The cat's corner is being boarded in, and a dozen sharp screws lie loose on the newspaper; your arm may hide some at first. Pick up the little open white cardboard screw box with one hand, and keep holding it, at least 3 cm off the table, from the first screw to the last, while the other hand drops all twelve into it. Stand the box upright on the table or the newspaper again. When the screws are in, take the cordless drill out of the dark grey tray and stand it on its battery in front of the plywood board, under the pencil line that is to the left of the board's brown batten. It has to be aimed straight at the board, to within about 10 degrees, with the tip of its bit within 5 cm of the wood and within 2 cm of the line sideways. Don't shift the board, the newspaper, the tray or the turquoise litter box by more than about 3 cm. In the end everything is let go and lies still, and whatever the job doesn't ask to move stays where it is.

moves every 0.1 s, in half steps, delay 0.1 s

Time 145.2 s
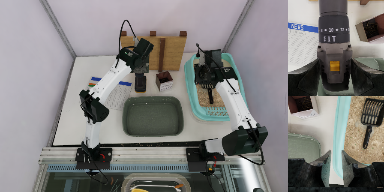C559 R565680381491574567599500514021 L486682395494576564600508500052

L519570511494508496490
L525554506497510493490
L529544504499510489490
L526530503501510488490
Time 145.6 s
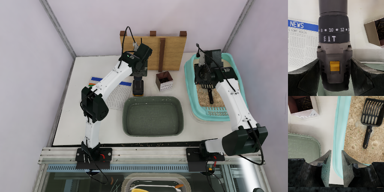C559 R565680381491574567599500514021 L485694396491579561599511500052

L522516500502508490490
L519504498504508489490
L516494497504508489490
L514500493502508490490
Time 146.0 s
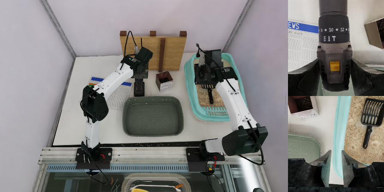C559 R565680381491574567599500514021 L486698397492578562599510500052

L515506490498508492490
L515512490498506492490
L515518490497506493490
L515518490497506493490
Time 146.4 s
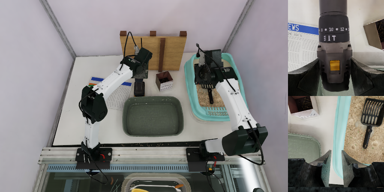C559 R565680381491574567599500514021 L485698398493577563600510500052

L515516490497506493490
L515516490495506494490
L514518489495506494490
L514518489493508495490
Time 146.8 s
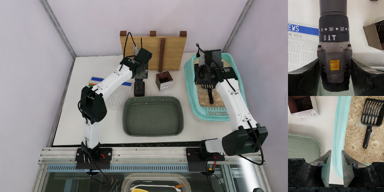C559 R565680381491574567599500514021 L485698398493576564600509500052

L514518489493508495490
L516516488493506495490
L514516489493506495490
L514516489493506495490
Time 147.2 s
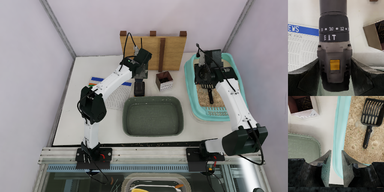C559 R565680381491574567599500514021 L485698398493576565600509500052

L514516489491506495490
L513516489491506495490
L513514489491504495490
L513514489492504497490
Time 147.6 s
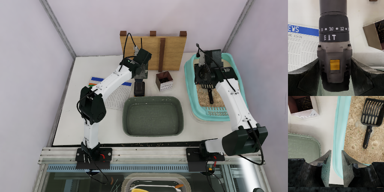C559 R566680381491574567599500514021 L485698398494576565600509499052

L513514489492504497490
L511514490494504496490
L511514490494504496490
L509514491495502498490
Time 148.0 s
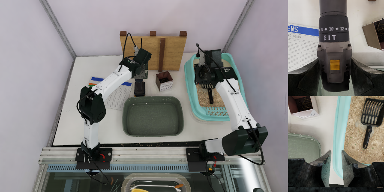C559 R566680381491574567599500514021 L486698398496577564600507498052

L504512494
L500512496
L498512496
L498510496
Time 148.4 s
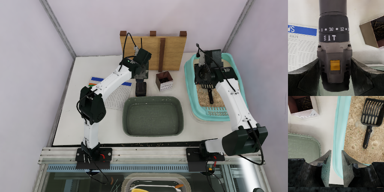C559 R566680381491574567599500514021 L487698397498577564600506497052

L498510496
L498510496
L498510496
L498510496
L498510496
L496510497
L496510497
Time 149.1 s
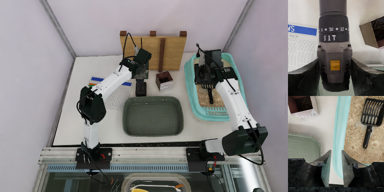C559 R566680381491574567599500514021 L487698397497577564600505498052

L496510497
L496510497
L496508497
L496508497496500502534
L497508499496500502534
L497508499496500502532
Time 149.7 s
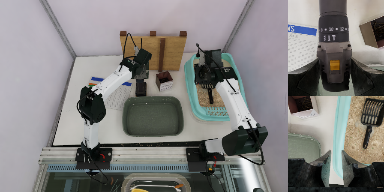C559 R566680381491574567599500514021 L488698397499577564600504497068

L480508501497498508500
L469506504496496511500
L469502504498496510500
L474498501498498510500
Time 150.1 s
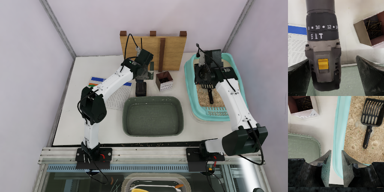C559 R566680381491574567599500514021 L491698396501577563600502495086

L479492502498498510500
L477474489500498509500
L477460476499498507500
L474444455499498507500
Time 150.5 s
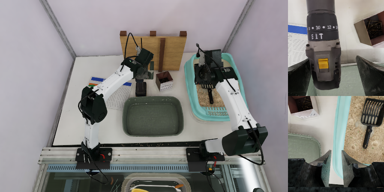C559 R566680381491574567599500514021 L491698396501578563600503496086

L471424445501496506500
L474400433504498505500
L475384425508498503500
L465386415508500503500
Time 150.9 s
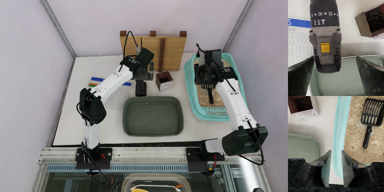C559 R566680381491574567599500514021 L490690388501579561600504494086

L453400407504504505500
L447426419503504505500
L450448433502504508500
L455474448500504509500
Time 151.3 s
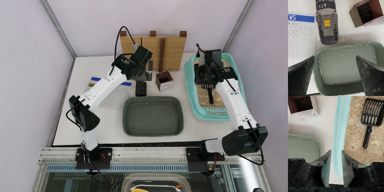C559 R566680381491574567599500514021 L487676378505577564600501491086

L461492457497504512500
L466498463497504512500
L468494467498506510500
L469488468500506509500
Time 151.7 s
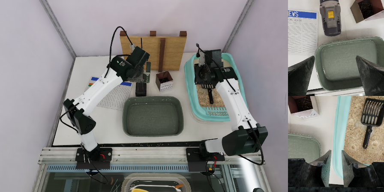C559 R566680381491574567599500514021 L485675374505578563599502490086

L468486467500506509500
L471484467502508508500
L474490470500506509500
L477496476500506509500
